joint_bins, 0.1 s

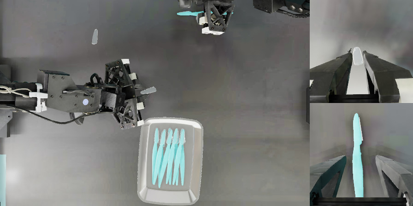R joints -39 19 22 23 34 -56, 239 -101 24, 1 36 -93, 100 -1 1, 32. L joints 0 11 30 14 26 155, 26 39 48, 11 -40 -91, 97 24 1, 12. Camera -12 -9 870, 1 2 -100, 1 -100 -2

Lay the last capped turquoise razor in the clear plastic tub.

128 128 128 129 127 127 128 130 130 125 120 128 142 0
